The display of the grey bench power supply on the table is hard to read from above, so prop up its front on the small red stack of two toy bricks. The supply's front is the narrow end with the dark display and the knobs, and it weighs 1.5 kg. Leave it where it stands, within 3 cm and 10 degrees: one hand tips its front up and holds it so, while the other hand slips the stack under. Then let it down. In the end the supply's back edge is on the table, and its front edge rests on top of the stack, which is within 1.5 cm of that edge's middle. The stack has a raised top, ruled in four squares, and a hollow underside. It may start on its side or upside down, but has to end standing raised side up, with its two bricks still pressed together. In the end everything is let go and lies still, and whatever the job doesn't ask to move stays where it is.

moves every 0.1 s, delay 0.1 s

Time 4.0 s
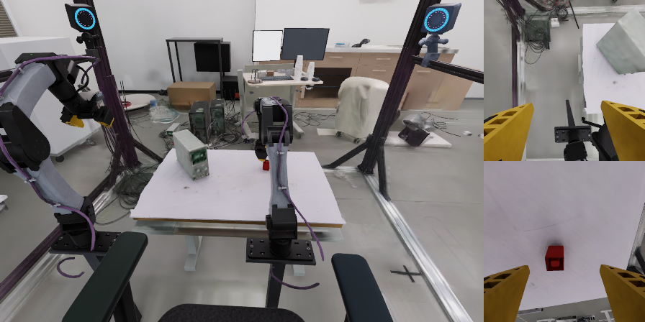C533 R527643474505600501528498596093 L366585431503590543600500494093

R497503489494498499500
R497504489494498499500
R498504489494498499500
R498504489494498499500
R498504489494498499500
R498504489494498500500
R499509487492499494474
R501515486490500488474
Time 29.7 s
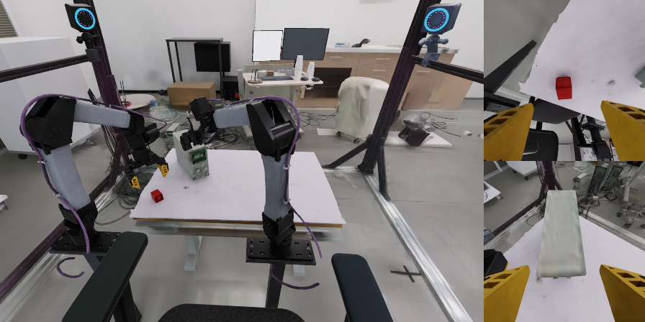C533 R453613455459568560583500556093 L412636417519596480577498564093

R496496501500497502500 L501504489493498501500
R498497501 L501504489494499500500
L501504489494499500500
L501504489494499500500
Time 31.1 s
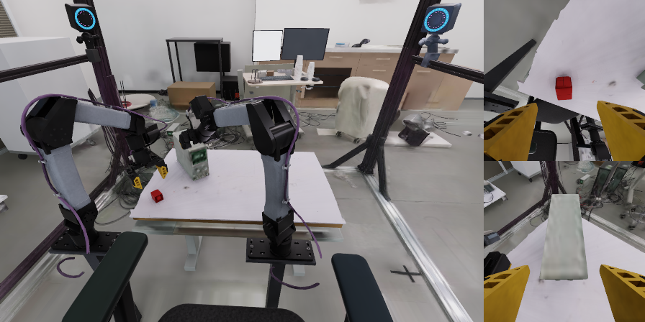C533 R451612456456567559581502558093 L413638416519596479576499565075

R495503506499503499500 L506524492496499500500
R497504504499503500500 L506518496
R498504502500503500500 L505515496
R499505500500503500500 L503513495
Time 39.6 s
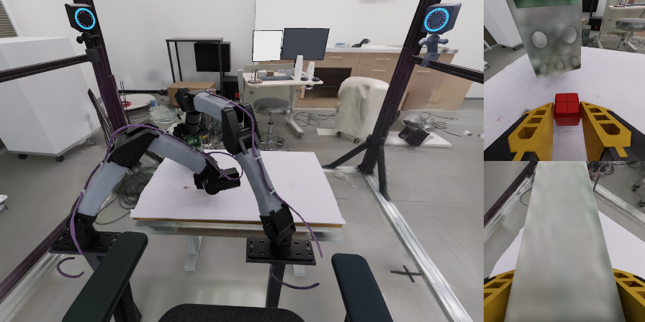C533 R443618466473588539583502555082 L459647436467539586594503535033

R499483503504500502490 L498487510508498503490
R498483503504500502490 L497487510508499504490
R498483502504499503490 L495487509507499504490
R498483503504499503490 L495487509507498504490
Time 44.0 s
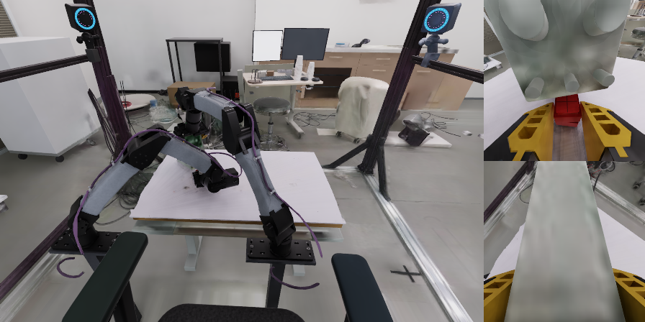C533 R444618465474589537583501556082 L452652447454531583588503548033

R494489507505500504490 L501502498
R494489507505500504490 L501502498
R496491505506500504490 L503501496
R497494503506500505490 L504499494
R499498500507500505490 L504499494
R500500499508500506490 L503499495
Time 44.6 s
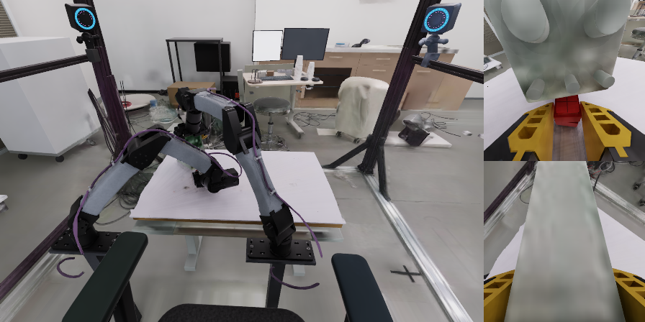C533 R444618465473589537583501556082 L452652447454531583588503548033

R499499500507500505490 L502499496
R498500500506500504490 L502499496
R498501501506501504490 L502499496
R498502501506501504490 L502499496
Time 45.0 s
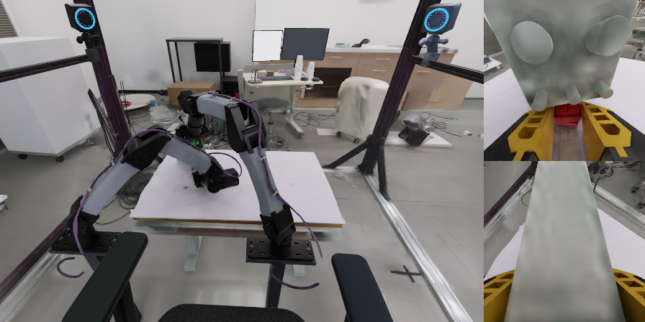C533 R445620463471587540583502556082 L452652447454531583588503548033

R497503501506501504490 L502499496
R497505501505501504490 L502499496
R497507502505501503490 L502499496
R497508503505501503490 L502499497
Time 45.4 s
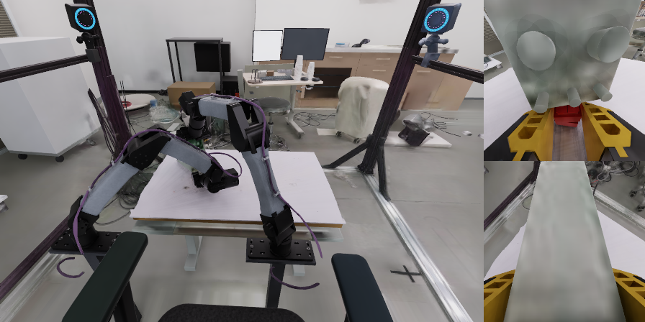C533 R445620463469585543583502556082 L452652447453531583588503548033

R497508502504501502490 L502499498
R497508503503501502490 L502499498
R497508502 L502499498
R497507502 L502499499
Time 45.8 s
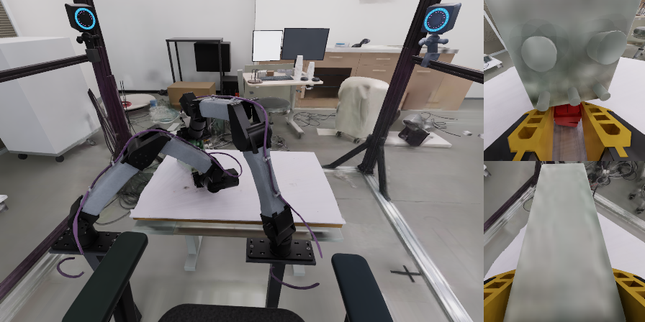C533 R445620463468583545583502556082 L452652446453532582587503548033

R497507502 L503499499
R497507502 L503499499
R497507502 L503499499
R497507501 L503499499
R497507501 L503499499
R497507501 L503499499
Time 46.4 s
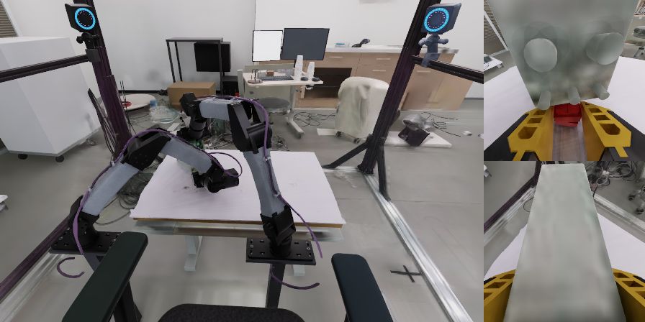C533 R445620464467583546583502556082 L452652446453532582587504548033

R498506501 L502499499
R498506501 L502500499
R499506502 L502500500
R499506502
R498506502
R498506501
R498506501 L502500500
R498506501
R498506501
R498506501
R499506502
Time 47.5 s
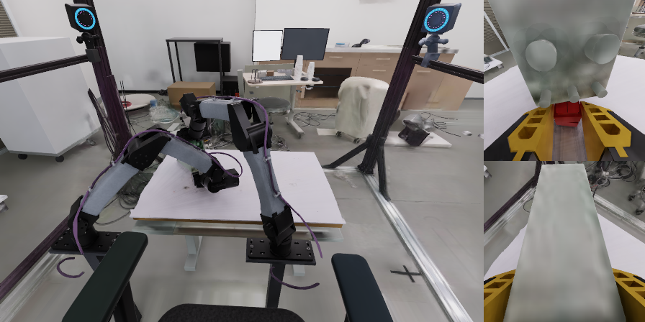C533 R445620464467583546583501556082 L452652446453532582588504548033

R499505502
R499505502
R499505502
R499505502 L501499500501500500540
R499505502 L500499500501500500540
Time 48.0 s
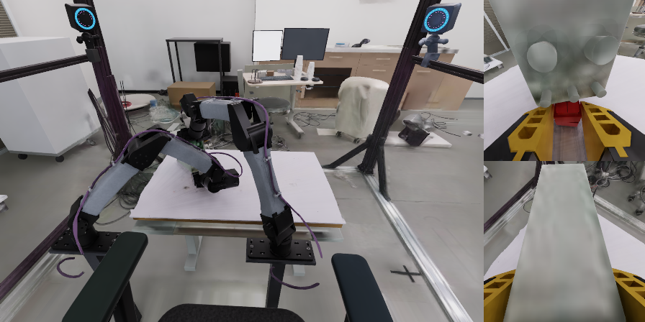C533 R445620464467582546583501556082 L452652446453533582588504548036

R499505502 L500499500501500500540
R500505501 L499496501502500499524
R501504499500501500514 L499495502502499499519
R502504497499501500513 L499495502502499499508
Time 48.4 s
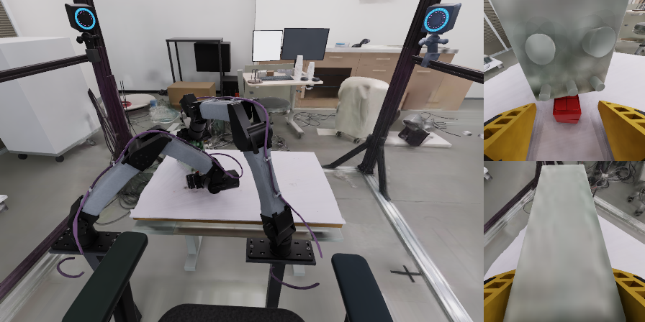C533 R445620464466582547583502556082 L453653445454533582588505548089

R506494491499501499512 L504489492
R516502477492500493500 L509483483
R524513466485500488500 L515474471502505499500
R526518461481500485500 L515468463502510500500
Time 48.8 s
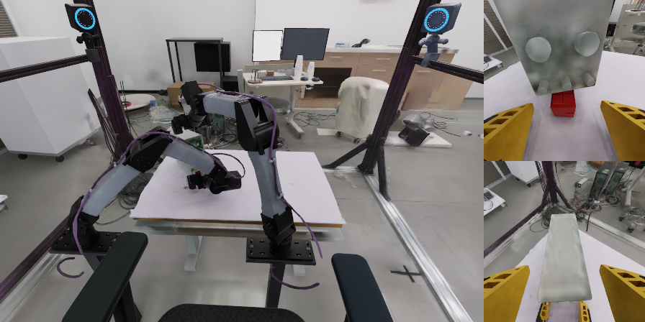C533 R443601468457567561583503555093 L456651443455534583589505546093

R527519459479499483500 L512464463502512500500
R526518458478499482500 L512454467503512498500
R523532463477499482500 L508456483504507495500
R520548468477499481500 L503466495504503495500
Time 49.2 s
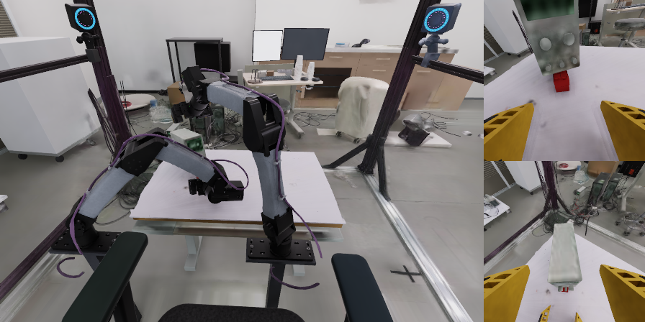C533 R446585463455563563583504555093 L462646428467534588594508532093

R517562473476499480500 L497477503504500496500
R515567475476499480500 L495482505503499497500
R514565477477499481500 L495482505503499497500
R513564477477499481500 L495481505504499496500
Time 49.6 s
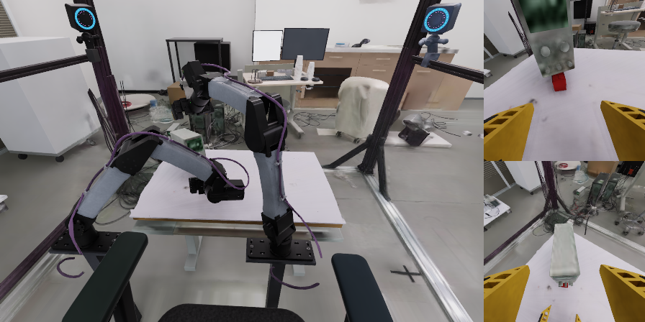C533 R447585462456564563584504555093 L463645428468534589595508531093

R513563478477498482500 L495481505504499496500
R513563478477498482500 L496481505504499496500
R512562478478498482500 L496480506504499495500
R512562478478498482500 L496480506504499495500
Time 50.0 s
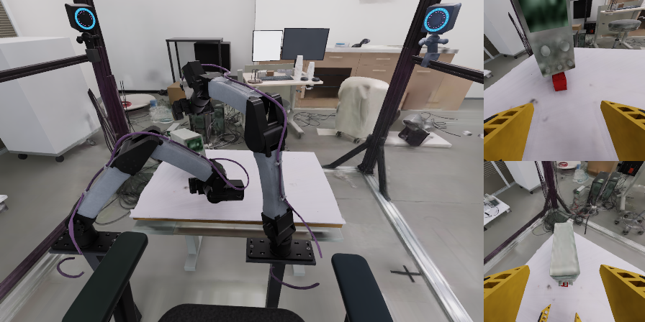C533 R447585461456565562584504555093 L462645428468534589595509530093

R512562478478498482500 L496480505504499495500
R512562478478498482500 L497479505504499495500
R512562478478498482500 L497478506504499495500
R512560479478499483500 L497478506504499495500
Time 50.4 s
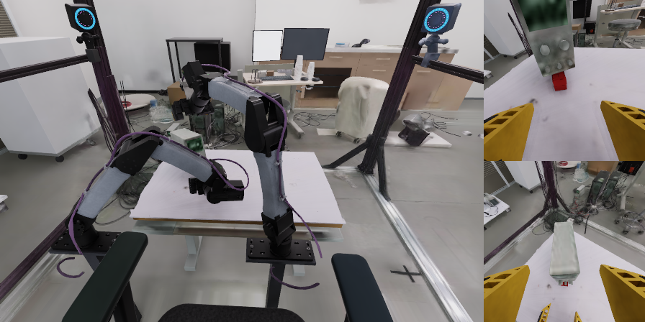C533 R448585461457566562584504555093 L462645427468534589595510530093

R511557481480499484500 L497478505504498494500
R512550482482499485500 L496478505504498494500
R512540482484499487500 L496478505504498494500
R512537482485499488500 L496478505504498494500
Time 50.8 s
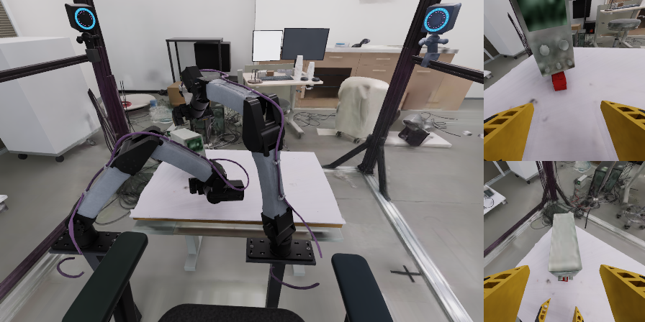C533 R448591460459571558583503555093 L462645428469534589595510530093

R512537483485499488500 L496478505504498494500
R512536483485499489500 L496478505504498494500
R512536483485499489500 L496478505504498494500
R512536483486499489500 L496478505504498494500
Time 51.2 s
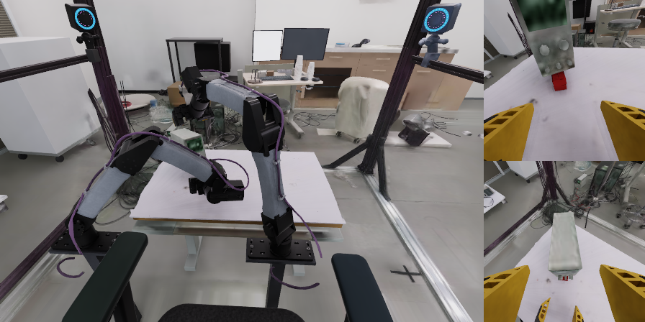C533 R448591460460571558583503555093 L462645428469534589595510530093

R512536484486499488500 L496480505504498495500
R512536484486499488500 L496485505504499497500
R512536483485499489500 L495493504503499499500
R512536483485499489500 L495498503
